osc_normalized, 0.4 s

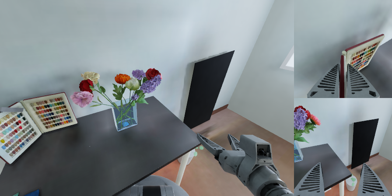R 215 -258 197, 93 0 -36, -1 -100 -2, 119. L 364 690 223, 77 -6 -64, -8 -100 1, 22. Base. Camera -117 23 602, 84 0 -54, 0 -100 0

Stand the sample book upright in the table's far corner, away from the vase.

[0.000, 0.000, 0.000, 0.000, 0.000, 0.000, -0.98, 0.012, 0.003, -0.048, 0.000, -0.004, 0.000, 1.00, 0.000, 0.000, 0.000]
